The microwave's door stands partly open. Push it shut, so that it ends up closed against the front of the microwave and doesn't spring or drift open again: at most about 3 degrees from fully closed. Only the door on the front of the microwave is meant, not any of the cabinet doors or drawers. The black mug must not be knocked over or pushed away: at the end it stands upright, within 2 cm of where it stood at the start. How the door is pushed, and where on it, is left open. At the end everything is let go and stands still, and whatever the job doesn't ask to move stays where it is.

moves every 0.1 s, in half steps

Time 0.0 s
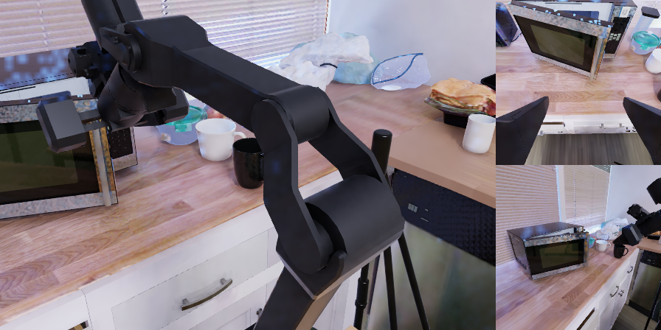C528 R446570403452562562579500562087

R495500505
R481502521504502501500
R460504542509504503500
R438508560513504504500
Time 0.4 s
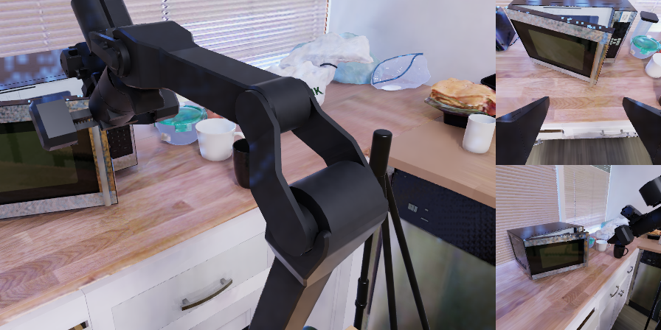C528 R441571409452559565579498561086

R422514571515504504500
R406520577515506508500
R397528578518508509500
R392540575518508511500
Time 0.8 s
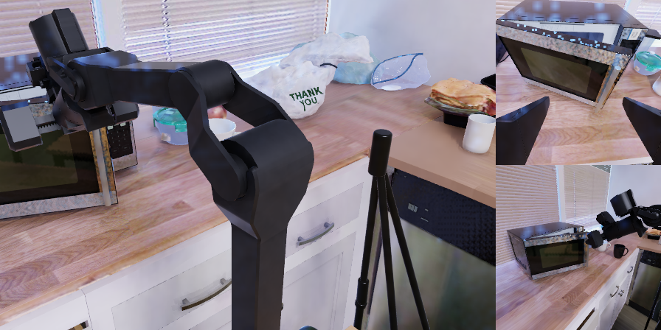C528 R421576425452549573582496557086

R391548567518508511500
R393556557516508512500
R401558543516508514500
R411560530514508514500
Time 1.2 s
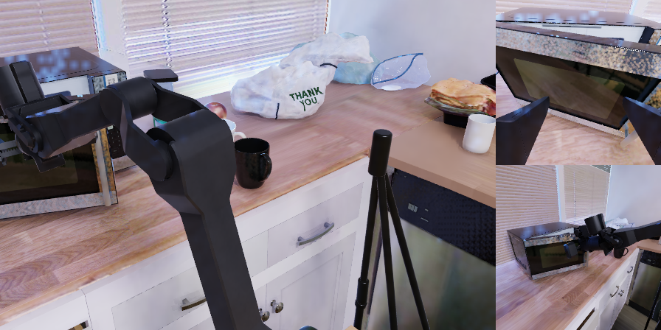C528 R401588436453537580585496552086

R426560521512508512500
R442552515510506511500
R457540509507504509500
R476522504505504505500
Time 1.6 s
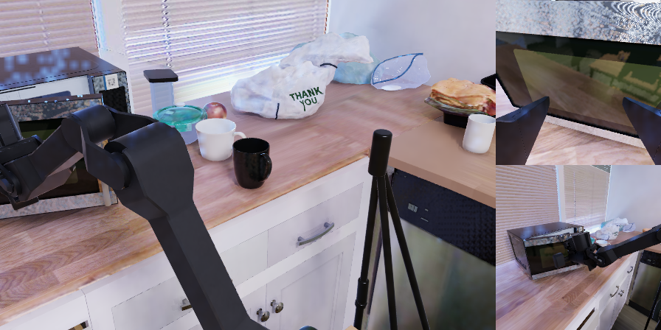C528 R390598438454529584587499548086

R490508500
hold
hold
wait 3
R498498512
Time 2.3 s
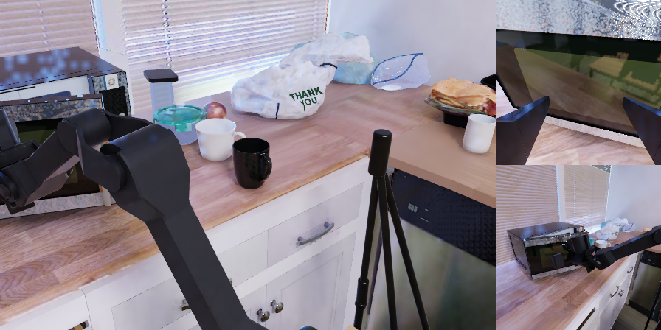C528 R389599439454528584588499548086

R493500523500496500500
R492498526
R491500524500494498500
R492500526
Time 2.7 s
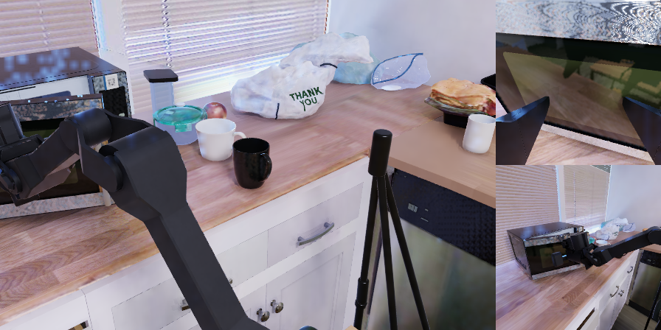C528 R388599444453529583587499550086

R490500528500494500500
R490502528500492500500
R490498526500492500500
R490502526500492500500
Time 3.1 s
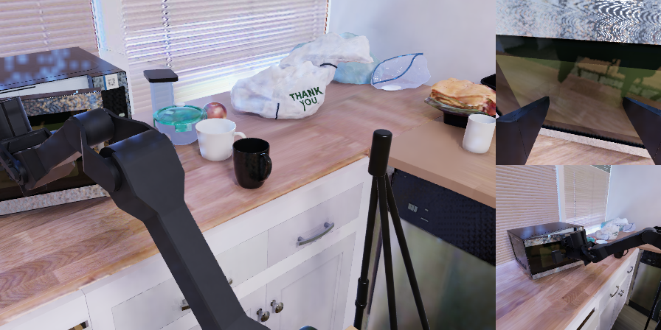C528 R386599449449529581584500554086

R490498526500490500500
R491500524500490500500
R494500517
R494502515500496500500
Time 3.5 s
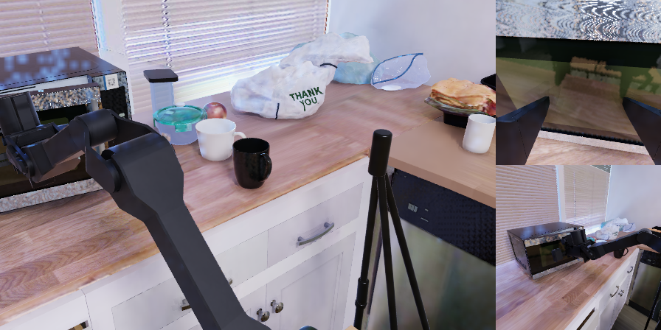C528 R384599454445529578582500558086

R490500516500496500500
R493500517500494500500
R492500513500494500500
R492500511500494500500
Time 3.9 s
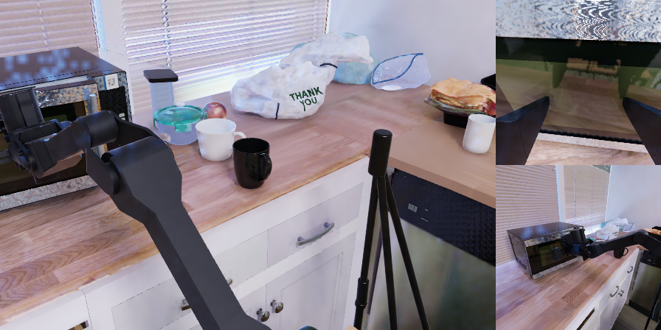C528 R383599457442529576579500561086

R492502513
R494498511502496500500
R497500507
R497500507500496500500
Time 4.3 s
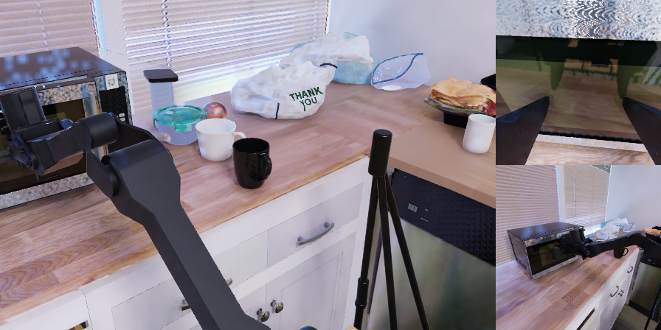C528 R382599458440529575578500562086

R495500507
R497500507
R497502505
R497500507500498498500
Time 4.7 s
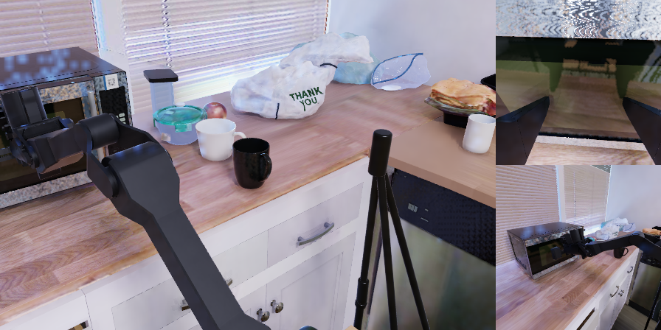C528 R381599460439529574577500563086

R495500505
R497500505
hold
R498500502500498500500
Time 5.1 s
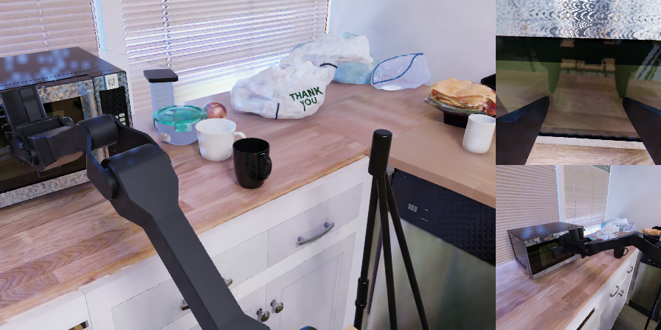C528 R380600460439529574577500564086

R499500504
R499502504
R496500503
R498500502500498500500
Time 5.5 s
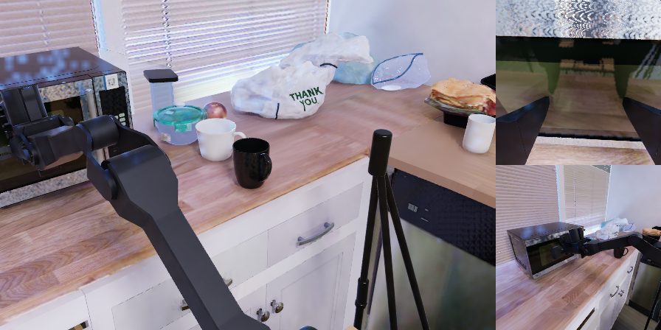C528 R380600461438529573576500565086

R498500502
R498500502
R496500503
R498500502
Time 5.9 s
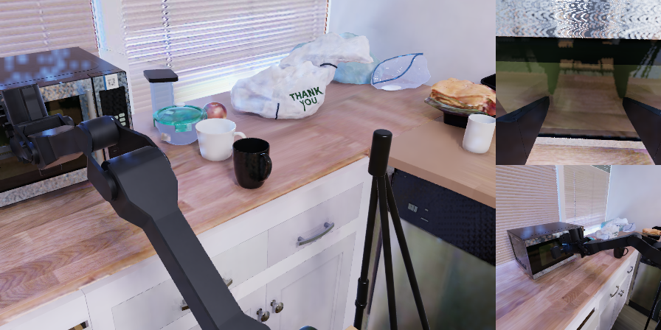C528 R380600461438529573576500565086

R498500502500498500500
R499500504
R500500500
R500500500
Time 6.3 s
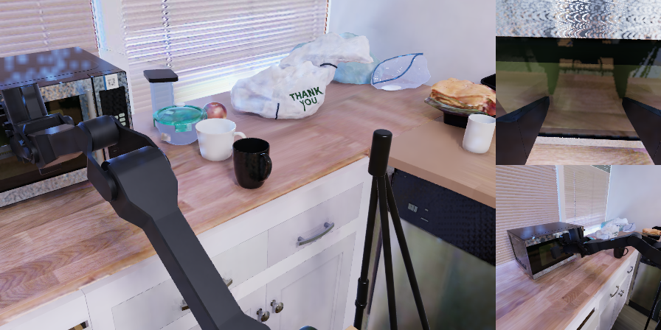C528 R380600462438530572576500565086

R500500498
R502500498
R501502496
hold
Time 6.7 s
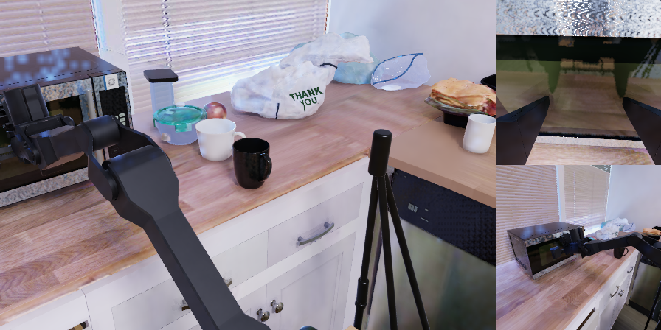C528 R380600461437530572576500566086

hold
hold
R517478477
R536456456
